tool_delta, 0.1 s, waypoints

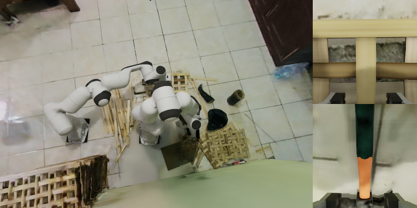R 249 1473 257, -8 95 30, -96 0 -27, 46. L 31 1470 588, 0 100 5, 100 0 3, 45. Camera 1538, 0 97 26, 100 0 0

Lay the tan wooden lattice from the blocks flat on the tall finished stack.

R501501510500500500501 L501501505500501501501
